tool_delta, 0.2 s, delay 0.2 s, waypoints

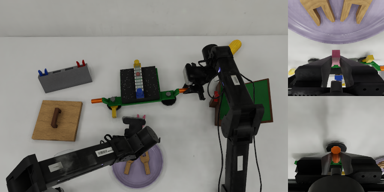R 157 815 458, -54 84 -7, 8 -3 -100, 18. L -36 828 278, 9 78 61, -99 4 10, 16. Camera 885, -2 88 47, 100 2 0

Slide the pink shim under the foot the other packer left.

R501499500500501500482 L469445525512497511484
